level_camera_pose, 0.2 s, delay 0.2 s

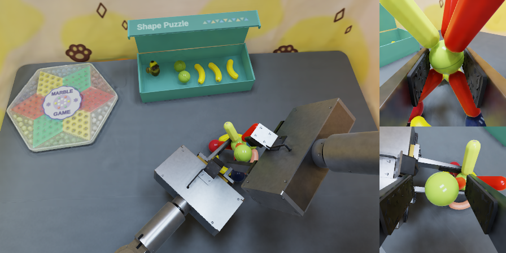R 99 478 162, -40 87 29, 60 1 80, 52. L 99 561 204, 66 19 72, 74 1 -68, 33. Camera 647, -1 91 41, 100 1 0
R525619290460587529560501580052 L525640301566519572574501432033

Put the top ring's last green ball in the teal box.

R525619290460587529560501580000 L524640301566519573574501433026
